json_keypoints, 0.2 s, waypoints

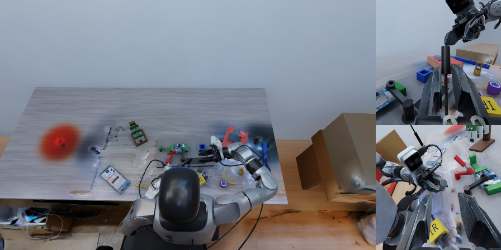R 243 -60 154, -8 94 -33, 91 -7 -42, 32. L 226 -3 115, 58 -79 19, -81 -58 5, 11. Camera -99 -28 1049, 50 3 -87, 2 -100 -2
{"right": {"points": [252.4, -173.2, 192.7, 219.4, -58.5, 164.3, 266.4, -61.9, 142.9]}, "left": {"points": [156.2, 92.1, 91.8, 213.2, -12.0, 116.0, 238.6, 6.3, 114.4]}}

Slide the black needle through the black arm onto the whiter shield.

{"right": {"points": [251.6, -172.7, 193.0, 219.1, -57.9, 164.0, 266.4, -61.7, 142.7]}, "left": {"points": [154.9, 92.1, 93.1, 218.6, -7.3, 117.0, 234.5, 4.7, 116.2]}}
